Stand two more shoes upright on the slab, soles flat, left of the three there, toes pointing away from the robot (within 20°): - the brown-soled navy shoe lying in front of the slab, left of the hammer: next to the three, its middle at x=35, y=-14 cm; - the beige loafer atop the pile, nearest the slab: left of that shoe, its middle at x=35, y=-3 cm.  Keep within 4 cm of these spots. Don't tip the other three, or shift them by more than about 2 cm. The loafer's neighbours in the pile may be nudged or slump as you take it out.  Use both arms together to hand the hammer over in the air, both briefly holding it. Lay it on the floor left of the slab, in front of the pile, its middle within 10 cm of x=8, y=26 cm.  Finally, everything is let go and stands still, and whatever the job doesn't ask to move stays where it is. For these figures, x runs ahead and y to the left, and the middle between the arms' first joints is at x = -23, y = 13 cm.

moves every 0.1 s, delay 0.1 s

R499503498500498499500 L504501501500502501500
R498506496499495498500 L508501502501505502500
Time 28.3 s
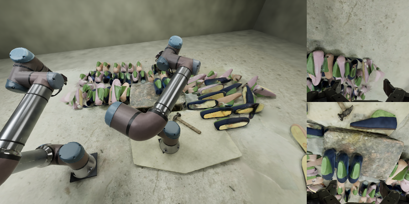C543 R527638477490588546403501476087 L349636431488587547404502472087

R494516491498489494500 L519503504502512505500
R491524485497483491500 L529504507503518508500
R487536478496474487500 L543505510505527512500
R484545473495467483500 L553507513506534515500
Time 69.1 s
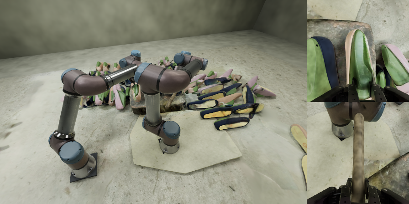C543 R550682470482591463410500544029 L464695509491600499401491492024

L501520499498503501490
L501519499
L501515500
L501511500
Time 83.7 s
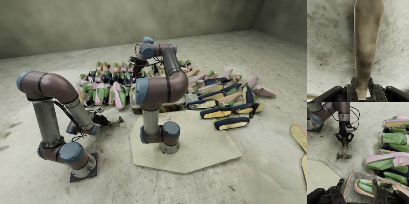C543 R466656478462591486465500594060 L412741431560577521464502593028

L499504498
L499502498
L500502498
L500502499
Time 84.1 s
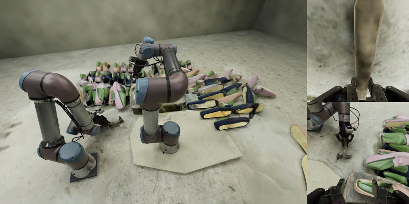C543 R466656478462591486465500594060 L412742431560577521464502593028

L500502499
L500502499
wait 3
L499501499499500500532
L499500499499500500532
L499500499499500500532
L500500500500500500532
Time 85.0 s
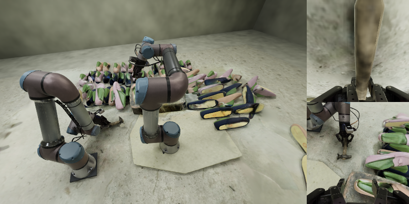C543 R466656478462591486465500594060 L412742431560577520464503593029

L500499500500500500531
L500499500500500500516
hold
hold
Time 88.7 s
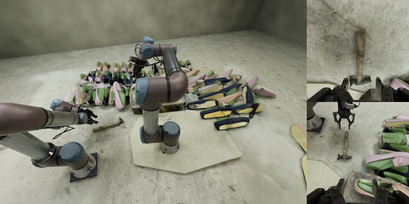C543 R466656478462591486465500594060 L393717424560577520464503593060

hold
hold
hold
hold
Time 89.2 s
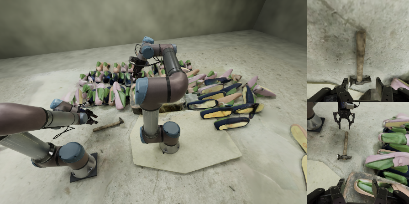C543 R466656478462591486465500594060 L393717424560577520464503593060

done
